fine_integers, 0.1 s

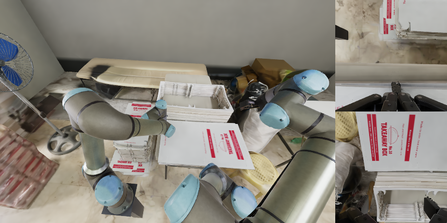R 380 -370 442, 50 -1 -87, 0 100 -1, 88. L 471 114 38, 0 0 -100, 100 1 0, 0. Camera -124 37 912, 69 4 -72, 7 -100 2
37990,-37014,44227,-58,26187,-172,8759,47110,11405,3786,-22022,-22321,2,0

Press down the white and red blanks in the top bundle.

37990,-37014,44231,-58,26187,-172,8760,47617,12393,4003,-22032,-22311,-11,0
